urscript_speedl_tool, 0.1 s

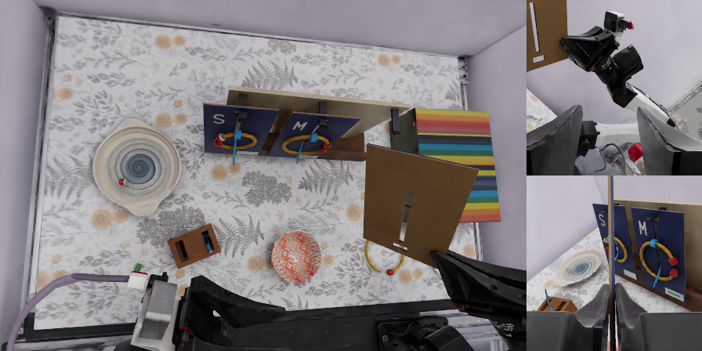R 351 380 -66, -66 -18 73, 66 31 68, 4. L 85 357 -143, 83 -41 38, -7 -75 -65, 44. Camera 702, 19 97 12, 98 -19 0

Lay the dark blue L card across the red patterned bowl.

speedl(in_tool([-0.016, -0.088, -0.017, 0.35, -0.17, 0.59]), a=5) # right
rq_move(255) # right
speedl(in_tool([0.000, 0.000, 0.000, 0.00, 0.00, 0.00]), a=5) # left
rq_move(133) # left
